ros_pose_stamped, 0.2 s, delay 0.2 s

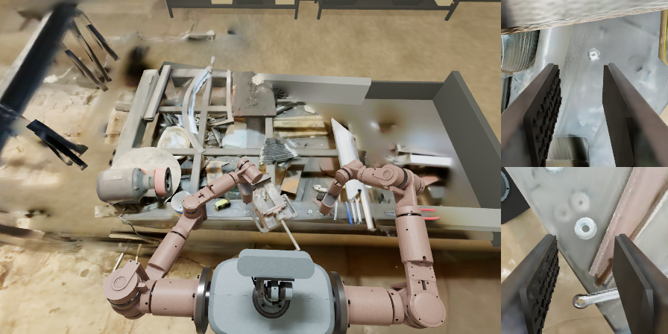R 478 -296 52, 0 0 -100, 88 -48 0, 33. L 529 110 45, 0 1 -100, -94 -35 0, 24. Camera -89 38 1318, 54 3 -84, 4 -100 -1
right_pose: {position: {x: 0.4780, y: -0.2963, z: 0.0515}, orientation: {x: -0.860, y: -0.511, z: 0.000, w: 0.002}}
right_gripper: {position: 0.0325}
left_pose: {position: {x: 0.5291, y: 0.1097, z: 0.0447}, orientation: {x: -0.822, y: 0.569, z: 0.004, w: 0.005}}
left_gripper: {position: 0.0242}

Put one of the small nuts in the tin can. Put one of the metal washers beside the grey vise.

right_pose: {position: {x: 0.4779, y: -0.2914, z: 0.0421}, orientation: {x: -0.718, y: -0.696, z: 0.000, w: 0.001}}
right_gripper: {position: 0.0315}
left_pose: {position: {x: 0.5256, y: 0.0966, z: 0.0161}, orientation: {x: -0.822, y: 0.570, z: 0.006, w: 0.004}}
left_gripper: {position: 0.0227}
